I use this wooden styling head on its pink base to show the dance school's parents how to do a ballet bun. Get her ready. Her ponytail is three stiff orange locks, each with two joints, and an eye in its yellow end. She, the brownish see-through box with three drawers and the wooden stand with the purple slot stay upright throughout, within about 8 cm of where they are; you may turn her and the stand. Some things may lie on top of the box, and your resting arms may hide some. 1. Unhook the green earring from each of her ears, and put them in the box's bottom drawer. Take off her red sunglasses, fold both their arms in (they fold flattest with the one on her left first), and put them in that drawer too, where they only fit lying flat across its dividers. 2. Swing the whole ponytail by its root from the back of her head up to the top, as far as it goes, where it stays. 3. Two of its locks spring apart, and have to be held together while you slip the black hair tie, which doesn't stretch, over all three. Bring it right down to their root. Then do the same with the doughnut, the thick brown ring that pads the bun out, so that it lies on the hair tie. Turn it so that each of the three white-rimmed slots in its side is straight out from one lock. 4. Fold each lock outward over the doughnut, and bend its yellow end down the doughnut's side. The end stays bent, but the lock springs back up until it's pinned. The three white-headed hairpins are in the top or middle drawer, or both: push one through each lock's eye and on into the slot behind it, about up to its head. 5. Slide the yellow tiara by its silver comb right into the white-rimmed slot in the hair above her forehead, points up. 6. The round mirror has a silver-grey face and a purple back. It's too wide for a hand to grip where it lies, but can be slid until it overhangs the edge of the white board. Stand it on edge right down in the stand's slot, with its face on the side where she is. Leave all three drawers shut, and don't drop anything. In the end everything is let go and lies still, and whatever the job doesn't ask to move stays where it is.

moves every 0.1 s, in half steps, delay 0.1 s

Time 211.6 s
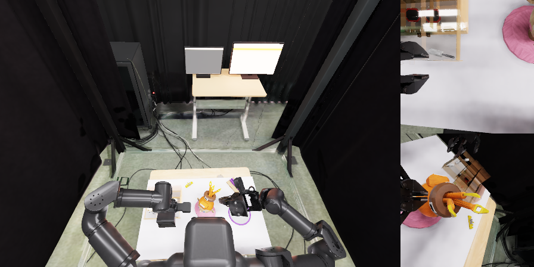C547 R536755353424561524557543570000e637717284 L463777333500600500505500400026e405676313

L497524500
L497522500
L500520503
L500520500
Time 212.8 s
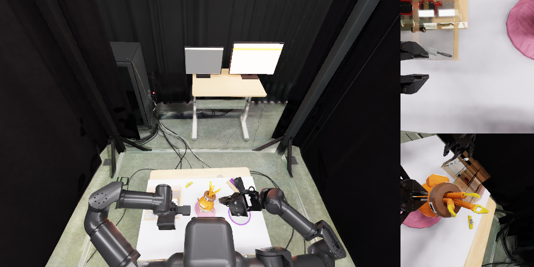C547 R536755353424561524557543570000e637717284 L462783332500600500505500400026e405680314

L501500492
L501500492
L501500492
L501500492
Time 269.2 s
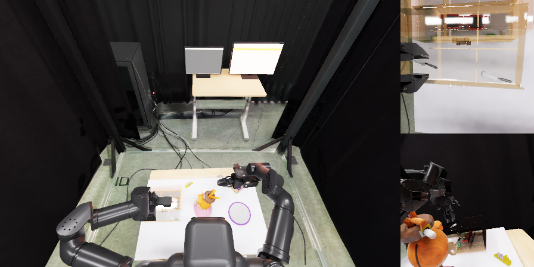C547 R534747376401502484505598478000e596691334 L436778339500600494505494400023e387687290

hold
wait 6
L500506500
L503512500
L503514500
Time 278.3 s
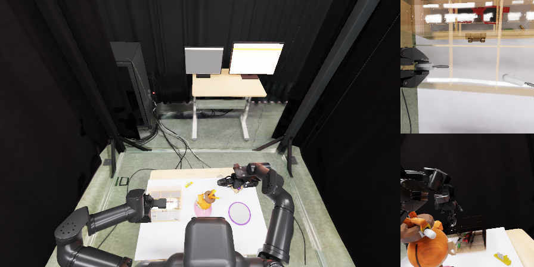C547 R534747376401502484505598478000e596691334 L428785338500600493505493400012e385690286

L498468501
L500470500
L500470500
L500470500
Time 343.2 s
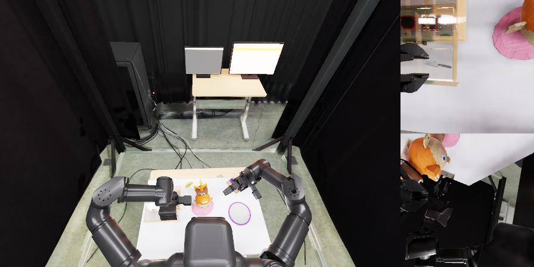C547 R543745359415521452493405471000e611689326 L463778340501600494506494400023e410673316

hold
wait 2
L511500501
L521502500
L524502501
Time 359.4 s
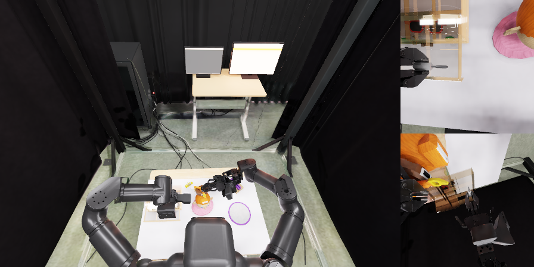C547 R510750367410541482456415529000e607696329 L463771340501600494505494400011e409668313

hold
L503502497500498500490e498504501
L510502494499492496490e496512501
L519504489494484490490e489522499
L524504485491476486490e482534497
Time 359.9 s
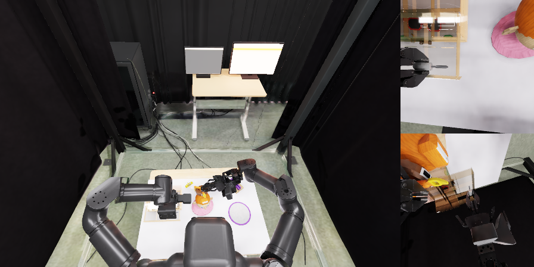C547 R510750367410541482456415528000e607696329 L464771339503600492509492401011e408670313

L531502481489470483490e476544497
L535498476483466480490e472550492
L533492474480462480490e468554487
L532486473478460480490e467558483
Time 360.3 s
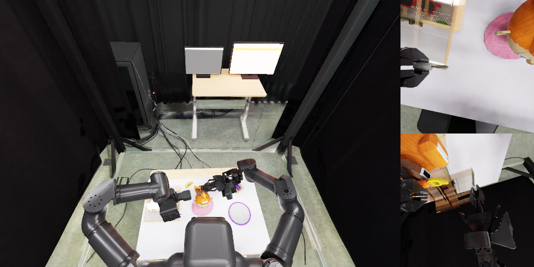C547 R510750367411541482456415528000e607696329 L470772335515598486525482405011e405677312

L529478473476458478490e467558476
L522470474474458478490e464556470
L515462474472462479490e467554467
L509456479473464481490e470548465
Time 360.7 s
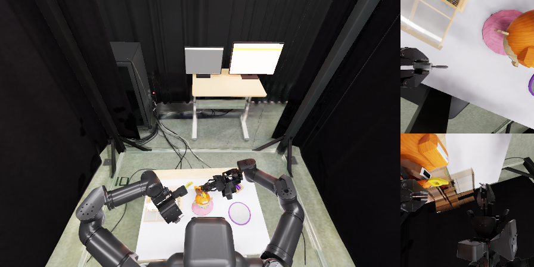C547 R510750367411541482456415528000e607696329 L476766327537589475549458423011e397689307

L501452483473466481490e472542464
L494450490475470482490e475536461
L489452493479476484490e479530466
L486456496483480486490e482522466
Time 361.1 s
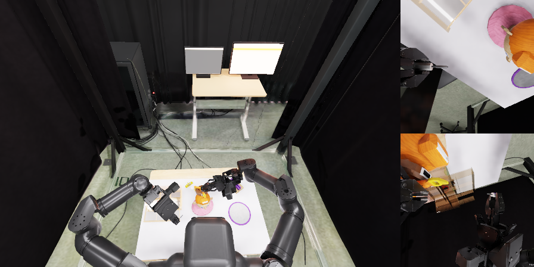C547 R510750367411541482456415528000e607696329 L476756323554578468556438445011e392697300

L486464499488482489490e484516469
L487474500491486492490e488510476
L490484501493492495490e494506487
L494496502e498504494
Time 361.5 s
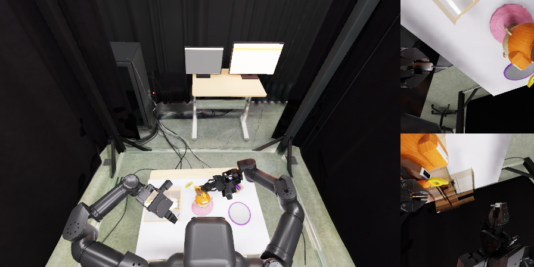C547 R510750367411541482456415528000e607696329 L474749322563571468557430457011e389700294

hold
hold
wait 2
L504502502e500502500
L524502506502498496490e505512506
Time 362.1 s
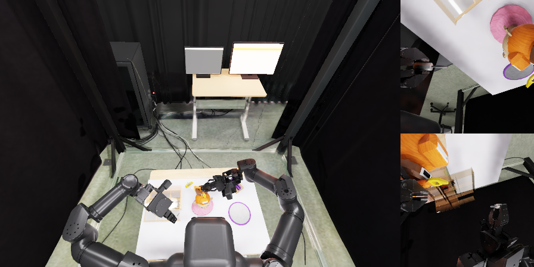C547 R510750367411541482456415528000e607696329 L474748322564570468557429458011e389701294

L551500514502496490490e512524514
L577500517503494487490e518538521
L598496520501490483490e522550523
L610490519498484479490e527564519
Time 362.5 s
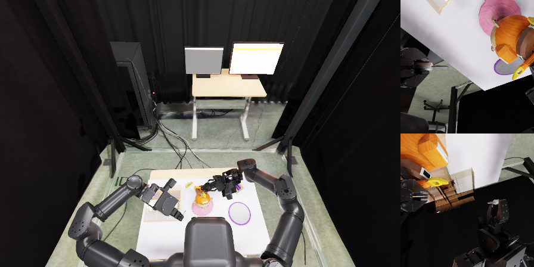C547 R510750367411541482456415528000e607696329 L485749326569566473554427459011e392707297

L616482523494480474490e533576514
L614474524488476471490e536588506
L607466528483470470490e540594495
L591462533476464471490e543600480
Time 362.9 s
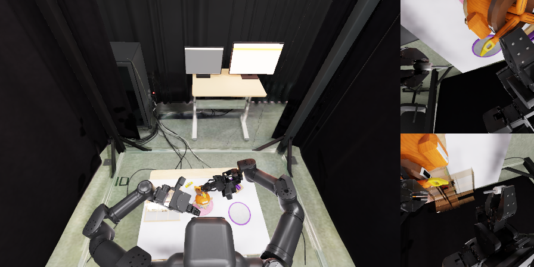C547 R510750367411541482456415528000e607696329 L508745332584552482546416472011e398722299

L572462539470462473490e545600467
L547470544465460474490e545596454
L525480545459460477490e543588443
L505492546458460481490e542580436
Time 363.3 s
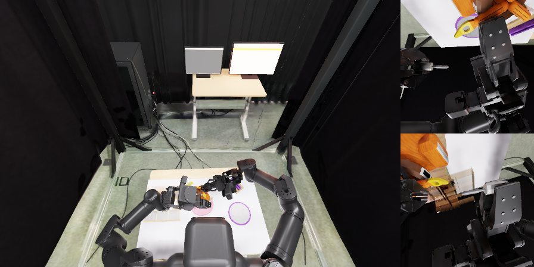C547 R510750367410541482456415528000e607696329 L521738340594533498534406503011e407741293

L491502542457464484490e541568434
L479510534462470485490e535554436
L475516526467476489490e529540444
L479516518474482491490e521528456
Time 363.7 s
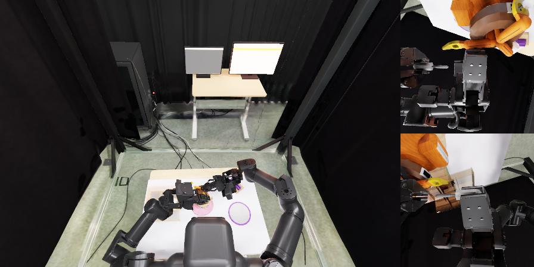C547 R510750367410541482456415528000e607696329 L519740348596525512519409536011e415754281

L486510509483488496490e512516471
L495504504493494498490e505506488
hold
hold
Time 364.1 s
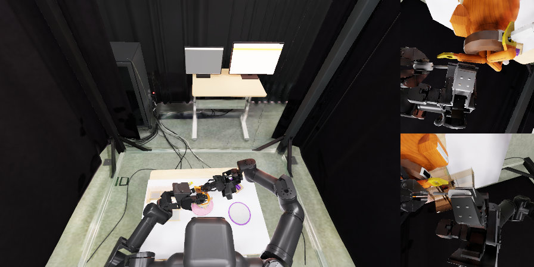C547 R510750367410541482456415528000e607696329 L517742350596524517514413547011e417757276

hold
hold
L500508497
L500516494
L500520494
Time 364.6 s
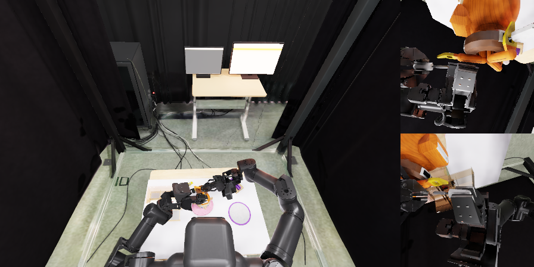C547 R510750367410541482456415528000e607696329 L517742350596523517513412547011e417757275

L500516494
L500516497e514510491
L500516497e516512491
L500514500
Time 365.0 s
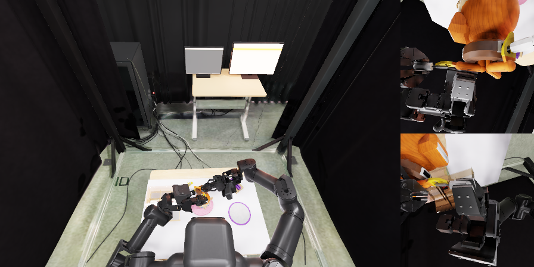C547 R510750367411541482456415528000e607696329 L517745349596523517513412547011e418758273

L497510500
L500508500
L500510500
L500512500
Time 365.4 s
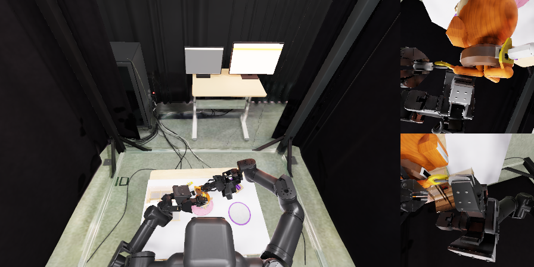C547 R510750367411541482456415528000e607696329 L517747349596523517513412547011e420759272

L500512500e515508496
L502510499e516510494
L498508501
L498508501
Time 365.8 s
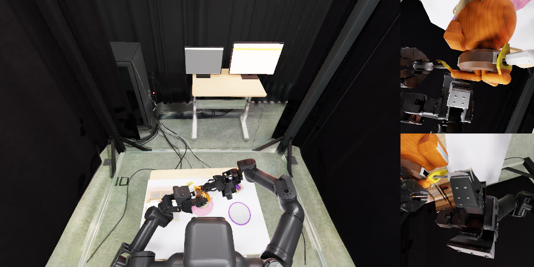C547 R510750367411541482456415528000e607696329 L517749349596523517513412547011e421760271

L498508501
L498506501
L500508503
L500508503e512506498
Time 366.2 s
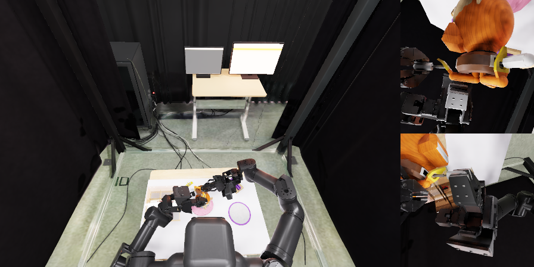C547 R510750367411541482456415528000e607696329 L517750349596523517513413547011e422760271

L500506500e514508498
L498504501
L498504504
L498504507
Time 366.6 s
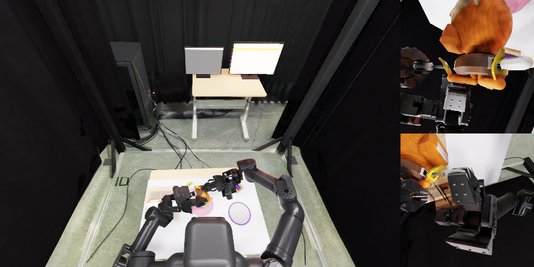C547 R510750367411541482456415528000e607696329 L517751349596523517513413547011e423761271

L498504507
L498502504
L500502503
hold
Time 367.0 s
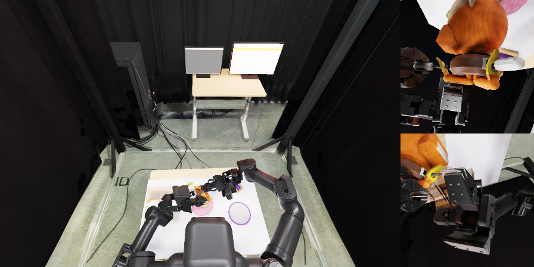C547 R510750367411541482456415528000e607696329 L516751351596523517513413547011e423761271

Le510504502
Le510504499
hold
hold
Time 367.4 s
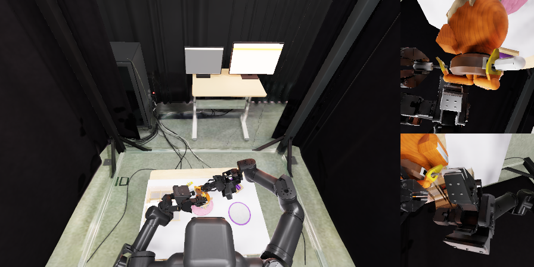C547 R510750367411541482456415528000e607696329 L516751351596523517513413547011e424762272

hold
L497502505
L498504510
L498504510
L499504508
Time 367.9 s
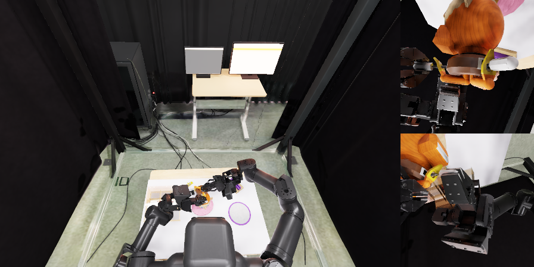C547 R510750367411541482456415528000e607696329 L516752352596524517513413547011e424761272

L499502508
L499502508
L501500507
L501500504e514506504
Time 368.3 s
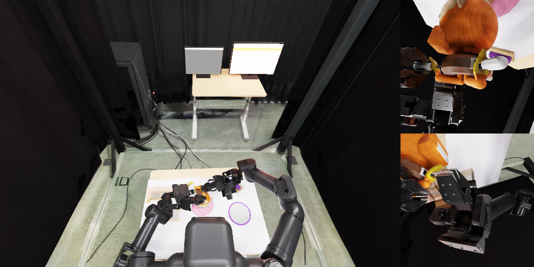C547 R510750367411541482456415528000e607696329 L515753354596524517513413547011e425761274

L501500504e515506503
L500502506
L498502507
L498502507
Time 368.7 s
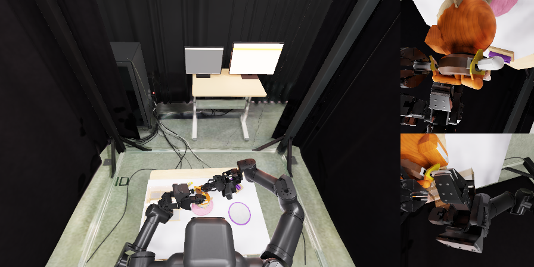C547 R510750367411541482456415528000e607696329 L515754355596523517513413547011e426762274

L500500506
L500500506
L500500506
L500500506
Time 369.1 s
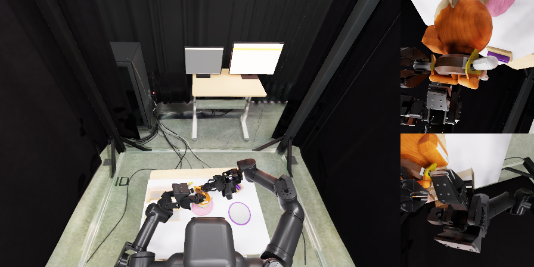C547 R510750367411541482456415528000e607696329 L515754356596524517513413547011e426762275

L501500504e515506503
L500502506e517506504
L498502507
L500502506
